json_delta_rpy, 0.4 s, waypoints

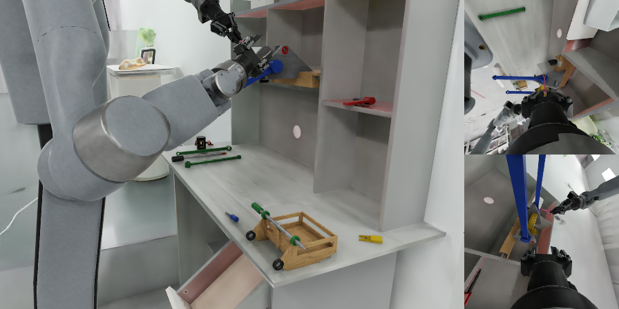R 495 -15 427, 74 56 37, -56 20 80, 45. L 511 174 435, 30 -71 -64, 91 1 41, 9. Camera 25 -881 410, 38 88 -28, 92 -40 0

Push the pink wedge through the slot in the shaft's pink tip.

{"right": {"position": {"x": -0.1, "y": 0.0, "z": -0.3}, "rotation": {"roll": 0.0, "pitch": 0.1, "yaw": 0.0}, "grip": 0.44}, "left": {"position": {"x": 3.9, "y": 0.4, "z": -9.1}, "rotation": {"roll": -0.1, "pitch": -0.1, "yaw": -0.1}, "grip": 0.00}}
